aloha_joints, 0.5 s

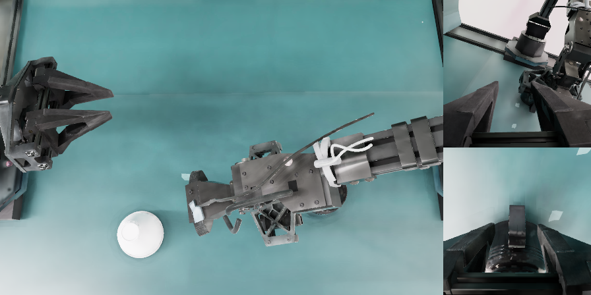R joints 8 29 4 0 77 0, -51 -91 41, 5 -32 -94, 99 14 1, 39. L joints 10 -32 78 4 -49 -21, 42 164 236, 14 -99 3, -94 -12 33, 29. Camera -139 5 690, 26 1 -97, 0 -100 -1
[0.174, -0.563, 1.366, 0.064, -0.850, -0.373, 0.43, 0.142, 0.506, 0.064, 0.005, 1.343, -0.008, 0.57]

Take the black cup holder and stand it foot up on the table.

[0.174, -0.563, 1.366, 0.064, -0.850, -0.373, 0.44, 0.140, 0.200, 0.114, 0.003, 1.427, -0.008, 0.58]
